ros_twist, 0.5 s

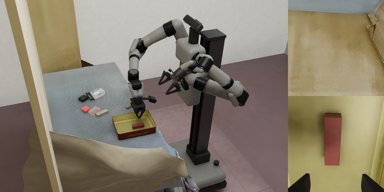R 375 118 104, 0 1 -100, 3 100 1, 45. L 279 261 358, 79 0 -62, -3 100 -4, 89. Camera 829 1504 1233, -28 -78 -56, -94 33 0

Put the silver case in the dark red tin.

right_twist: {linear: {x: 0.092, y: -0.070, z: -0.031}, angular: {x: 0.07, y: -0.30, z: 0.07}}
right_gripper: {position: 0.046}
left_twist: {linear: {x: 0.000, y: 0.000, z: 0.000}, angular: {x: 0.00, y: 0.00, z: 0.00}}
left_gripper: {position: 0.089}
